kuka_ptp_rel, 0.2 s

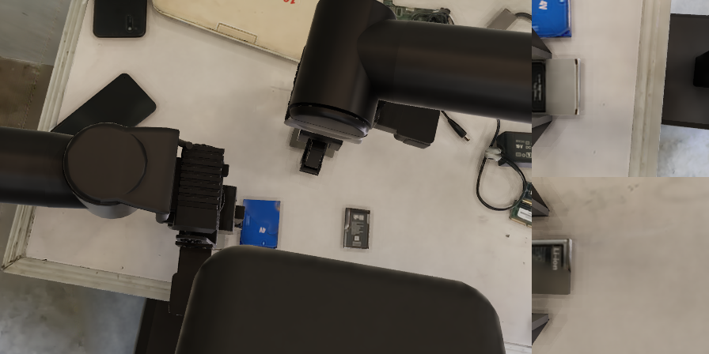R joints -87 -9 109 -92 99 -70 -2, 369 -12 7, 0 0 -100, -100 8 0, 87. L joints -53 53 -95 -133 -41 -1 -81, 221 116 10, -1 0 -100, -10 100 0, 51. Camera 126 47 853, 20 0 -98, 18 -98 3

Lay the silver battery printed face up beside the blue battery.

R: PTP_REL {A1 -0.11, A2 -0.11, A3 -0.11, A4 -0.15, A5 -0.11, A6 -0.07, A7 0.08}
R: GRIP(83.5)
L: GRIP(42.8)
